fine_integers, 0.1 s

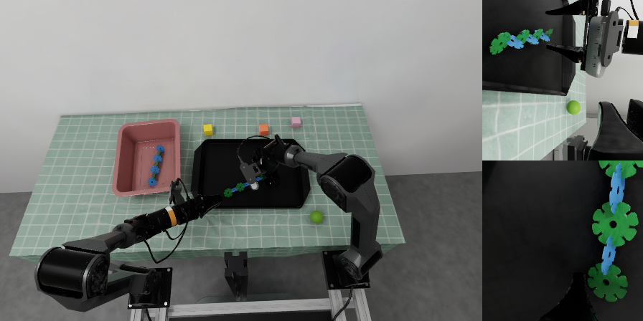R 339 -85 33, 19 7 -98, 90 39 20, 59. L 200 79 155, 39 -87 -30, 0 -33 94, 17. Camera -111 20 932, 49 -3 -87, -8 -100 -1
33882,-8520,3309,16607,25190,2508,5863,19998,7925,15508,18740,2704,3888,1693

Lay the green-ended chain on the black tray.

33635,-8648,3364,16643,25237,2430,6012,20006,7924,15502,18740,2703,3889,1732
